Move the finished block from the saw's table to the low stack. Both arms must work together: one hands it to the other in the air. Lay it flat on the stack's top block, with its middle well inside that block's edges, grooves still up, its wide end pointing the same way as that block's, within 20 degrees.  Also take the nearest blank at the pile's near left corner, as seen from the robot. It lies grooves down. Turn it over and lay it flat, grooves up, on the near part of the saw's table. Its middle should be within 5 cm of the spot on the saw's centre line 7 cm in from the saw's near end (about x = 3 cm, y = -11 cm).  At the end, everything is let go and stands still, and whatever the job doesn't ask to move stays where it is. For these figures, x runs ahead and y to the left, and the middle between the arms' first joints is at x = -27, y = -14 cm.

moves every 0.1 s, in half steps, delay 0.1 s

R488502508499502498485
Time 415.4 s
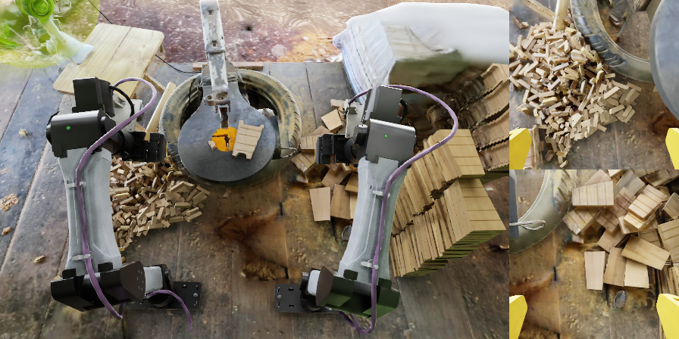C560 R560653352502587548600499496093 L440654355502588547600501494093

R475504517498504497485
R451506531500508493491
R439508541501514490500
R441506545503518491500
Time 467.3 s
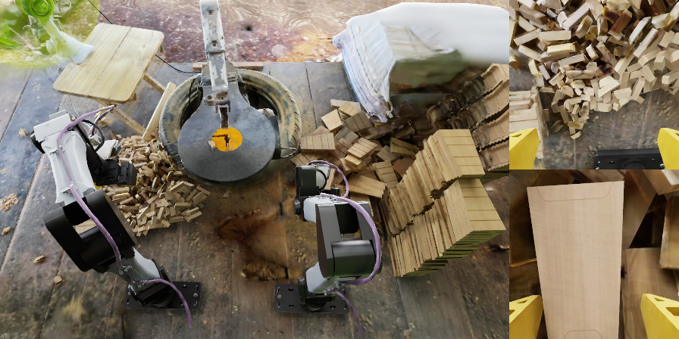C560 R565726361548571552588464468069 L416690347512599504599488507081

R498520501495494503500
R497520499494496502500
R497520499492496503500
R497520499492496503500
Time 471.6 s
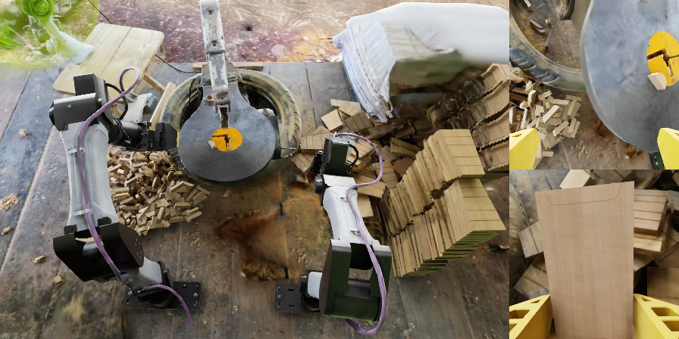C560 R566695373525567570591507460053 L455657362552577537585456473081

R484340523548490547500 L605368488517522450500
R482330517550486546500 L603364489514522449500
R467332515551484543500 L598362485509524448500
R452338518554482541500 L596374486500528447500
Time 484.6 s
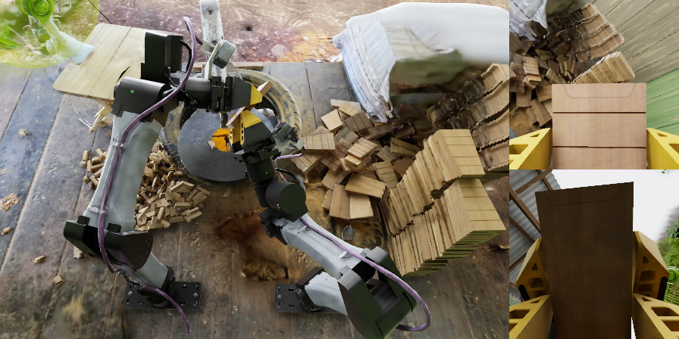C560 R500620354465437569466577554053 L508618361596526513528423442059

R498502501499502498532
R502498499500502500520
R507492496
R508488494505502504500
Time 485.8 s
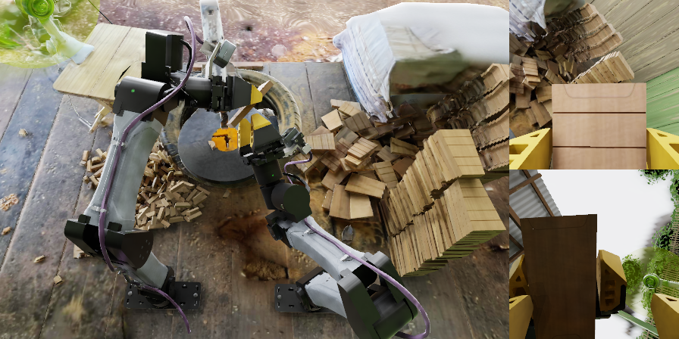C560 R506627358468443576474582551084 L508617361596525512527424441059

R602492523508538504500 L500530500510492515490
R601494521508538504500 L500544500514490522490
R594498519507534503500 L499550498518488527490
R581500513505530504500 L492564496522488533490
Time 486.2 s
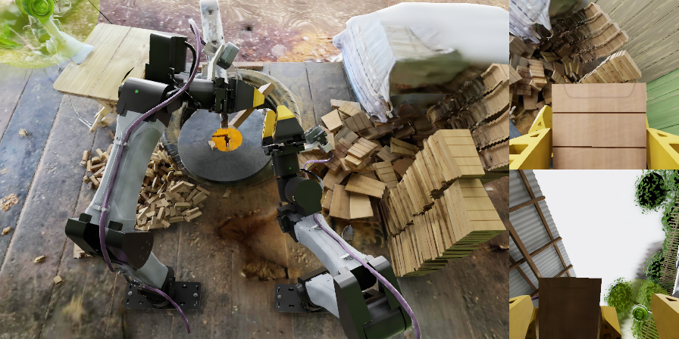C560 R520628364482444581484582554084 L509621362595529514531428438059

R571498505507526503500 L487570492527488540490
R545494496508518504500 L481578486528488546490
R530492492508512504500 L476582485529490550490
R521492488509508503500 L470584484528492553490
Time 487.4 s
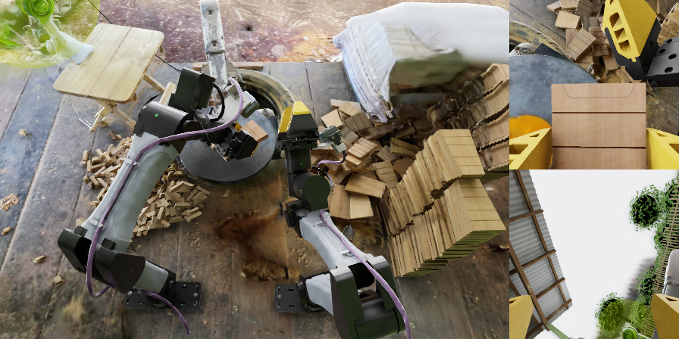C560 R529630368490445583491583554084 L504650359565568533556485419059

R519488485511508505500 L462550480508502533490
R518488483511508505500 L466542482506500523490
R518486483511508505500 L471542481503500519490
R518486483511508505500 L476536482504498517490
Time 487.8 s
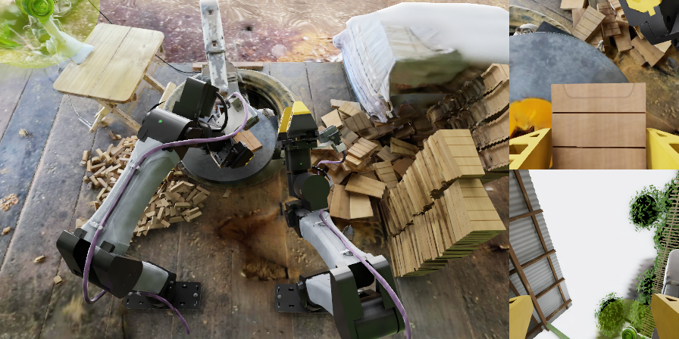C560 R529630368490445583491584554084 L501657357557575533555495417059

R518486483511508505500 L481526489506498513490
R518486483511508505500 L486516493507498510490
R518486483511508505500 L485514496507498507490
R518486483511506505500 L486514497507498507490
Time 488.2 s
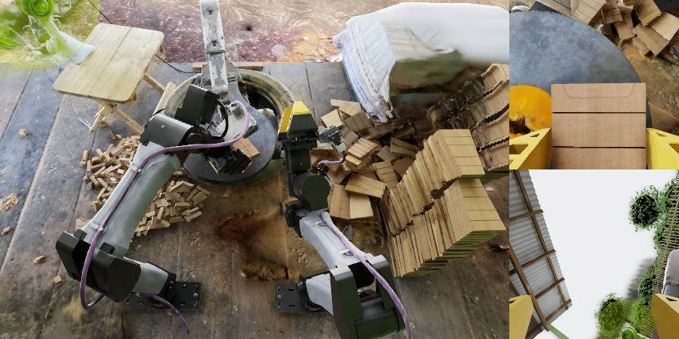C560 R529630368491445583491583554084 L500661356555577533554497416059

R514486486509506503500 L487520494504498507490
R509488489507504503500 L487516494504496507490
R509490492506504501500 L487510494506496506490
R507492493 L487504494506496506490
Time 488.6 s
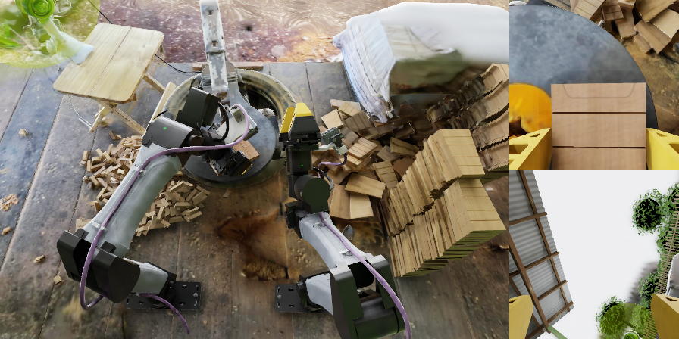C560 R530629367493443582491582556084 L499663356554578532554497416059

R507492493 L487500494506496506490
R507492493 L487502494506496506490
R507492493 L487502494506496506490
R507492493 L487502492503496505490
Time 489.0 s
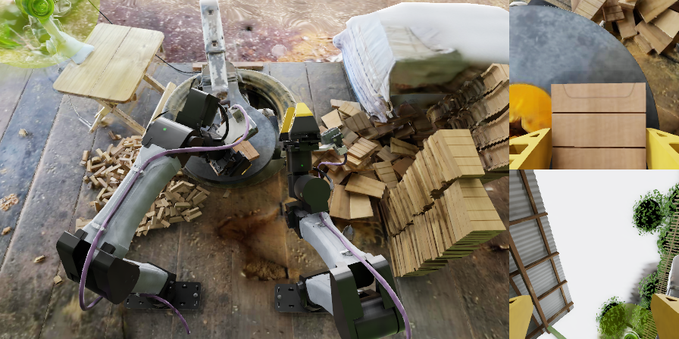C560 R530629367493443582491582557084 L499663357554577533554498416059

R507492493 L487502492503496505490
R506492494 L487504492503496505490
R507492493 L487504492503496505490
R506492494 L487504492503496505490
R506494494 L487504492503496505490
R506494494 L487502492503496505490
R506494494 L488502493503498505490
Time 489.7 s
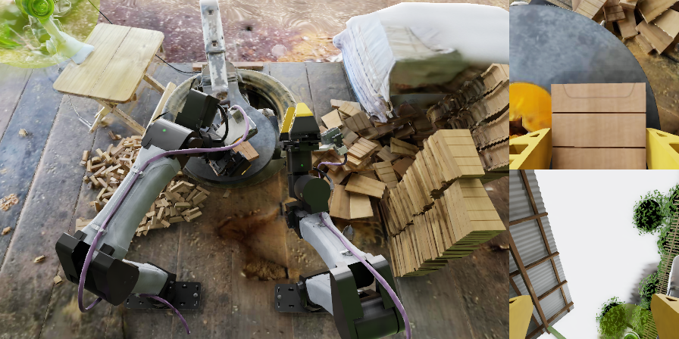C560 R530629367493443582492582557084 L499664356554577534554499416059

R506494494 L493502497
R506494494 L494504499
R506494494 L494506499
R504494495 L496506498
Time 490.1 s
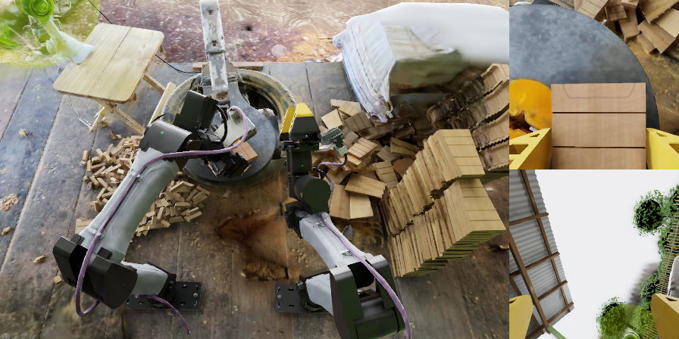C560 R530629366493442581492582557084 L498663356553577535555500416059

R504494495 L496506498
R504494495 L496506498
R504494495 L496506498
R504494495 L496504498
R504494495 L496504498
R502494496 L496502498
R502496496 L496502498
R502496496
R501496497
R501496497
R501496497 L497504499
R501496497 L499512498
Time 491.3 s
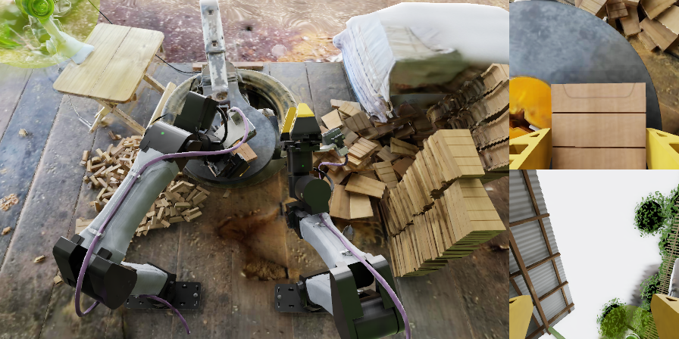C560 R531629366494442581492581558084 L498664356552578535555501416059

R501496497 L500516500
R501496497 L499516503
R501496497 L502514506
R501496497 L502512506
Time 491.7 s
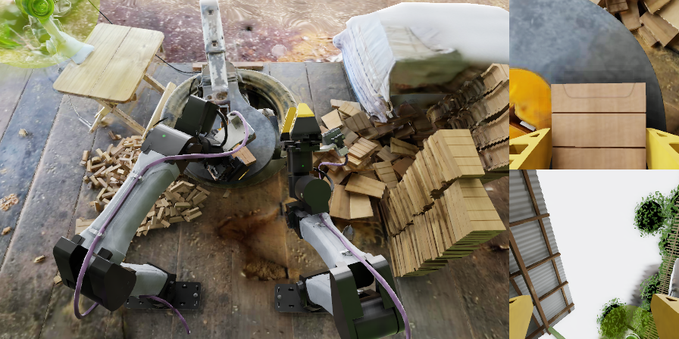C560 R531629366494442581492581558084 L498667355552579534555500416059

R501496497 L502512506
L502514506
L501518504
L501524504
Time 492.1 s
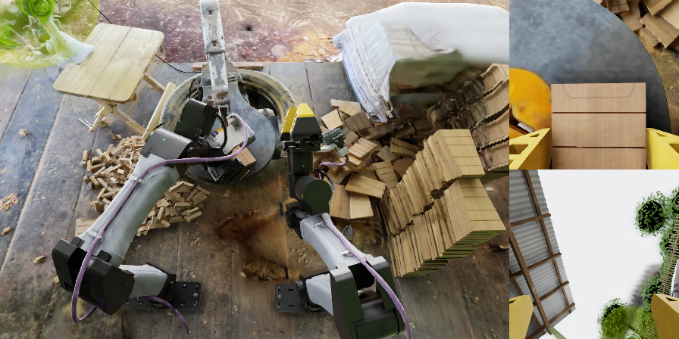C560 R531628366494441581492581558084 L498668355553577536555502416059

L500500500500500500490
L500500500500500500490
hold
hold
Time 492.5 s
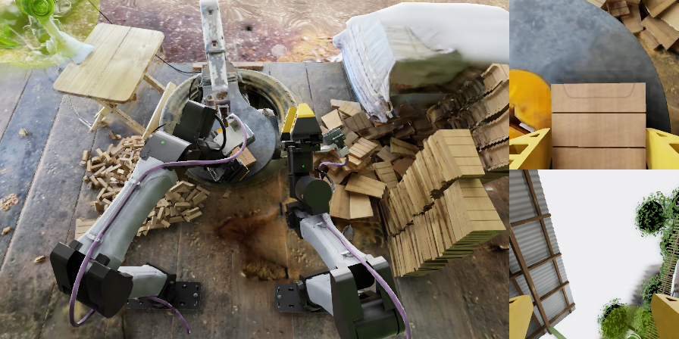C560 R531628366494441581492581558084 L498667355553576537555503416059

L500502500498500501515
L500502500498500501515
L500502500498500501514
hold
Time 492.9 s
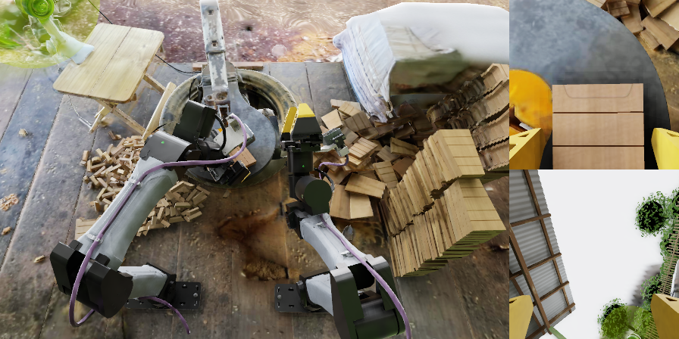C560 R531628366494441581492581558084 L498667355553576537555503416073

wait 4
L497490499
L495480496
L487450492
L479424487
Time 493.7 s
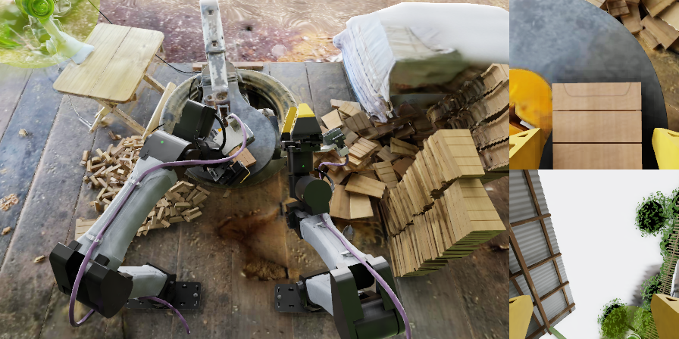C560 R531628366494441581492581558084 L497666355553576537555503416073

L468404481
L459402475494500502500
L461430471489500502500
L473458467484502501500
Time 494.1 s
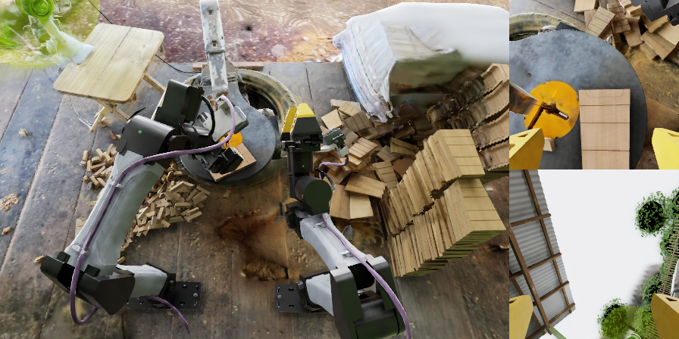C560 R531628366494441581492581558084 L493648354553573543556508417073

L484492470481504501500
L494506480483504499500
L499510488487504499500
L503504493491504497500
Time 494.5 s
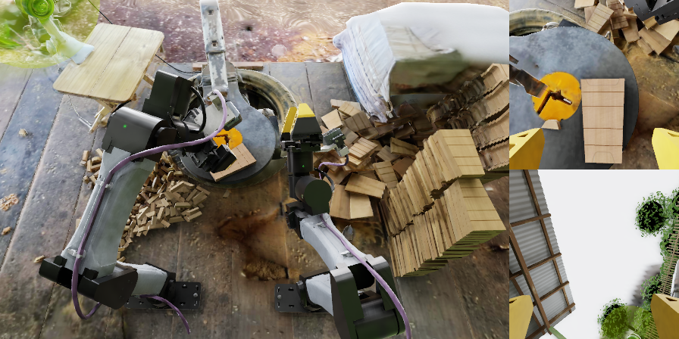C560 R531628366494441581492581558084 L490644351551576540556507417073

L504502495492504496500
L505500497494502494500
L505498497494502494500
L506498498494502494500
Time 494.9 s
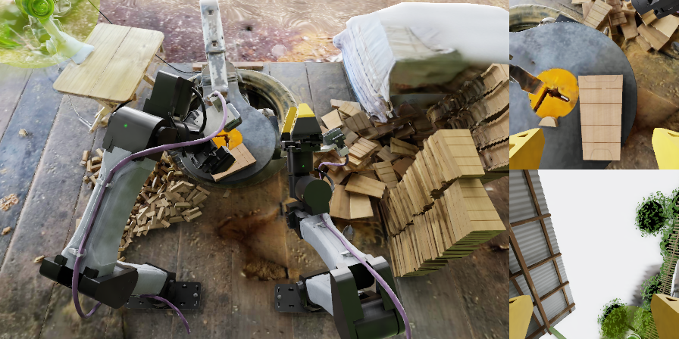C560 R531628366494441581492581558084 L490645350551577539555506417073

L506498498494502494500
L506498498496502493500
L506496498496502493500
L506498498496502493500
L506498498496502493500
L506498498496502493500
L506498498496502493500
L506498498496502493500
L504498499494502494500
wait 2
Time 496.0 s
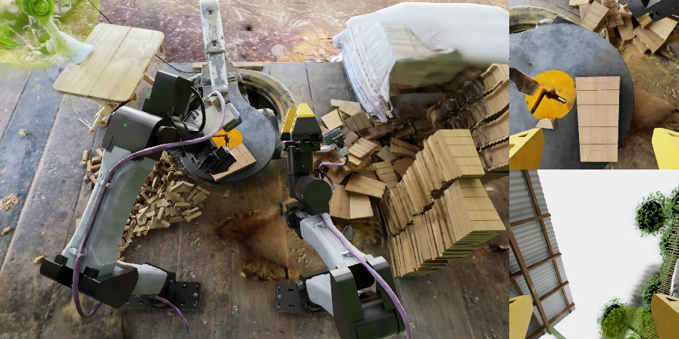C560 R531628366494441581492581558084 L490645350553576538554504416073

hold
hold
hold
hold
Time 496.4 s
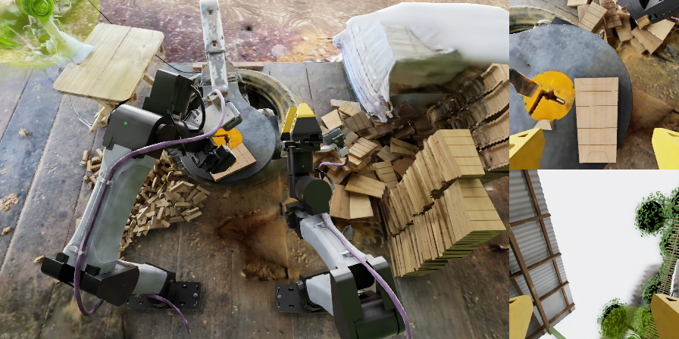C560 R531628366494441581492581558084 L491644350554576537554502416073

hold
hold
hold
hold
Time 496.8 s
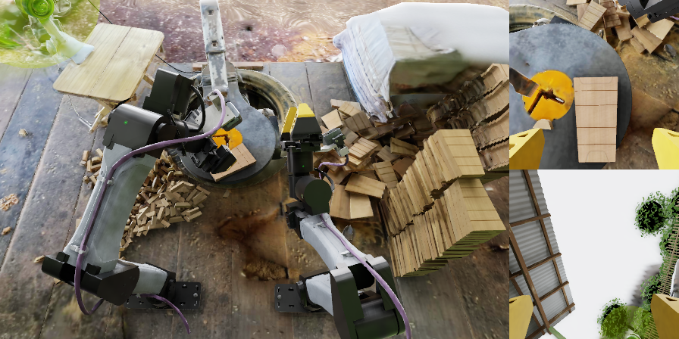C560 R531628366494441581492581558084 L491645350553576536554502416073

hold
hold
hold
hold
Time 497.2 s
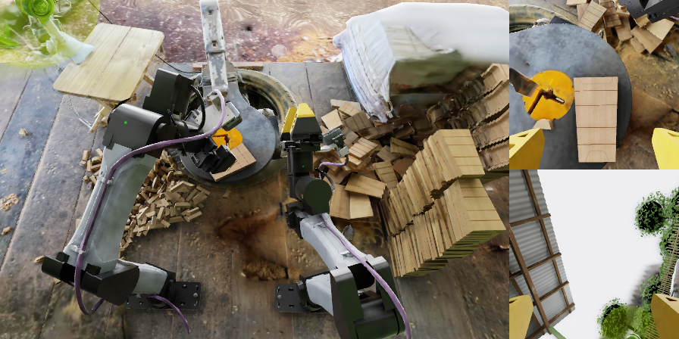C560 R531628366494441581492581558084 L491644350554576536554502416073

hold
hold
hold
hold
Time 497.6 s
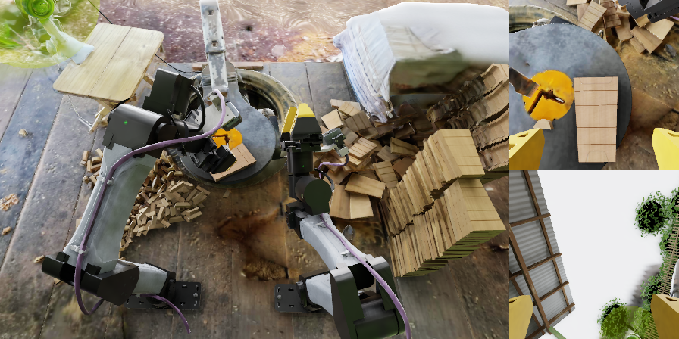C560 R531628366494441581492581558084 L491644350554576536554502416073

hold
hold
hold
hold
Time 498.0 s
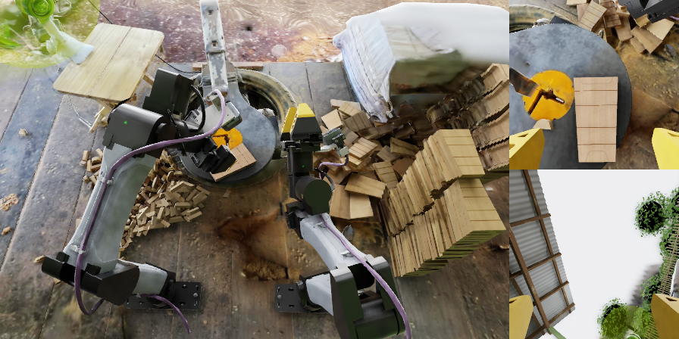C560 R531628366494441581492581558084 L491644350554576536554502416073

done
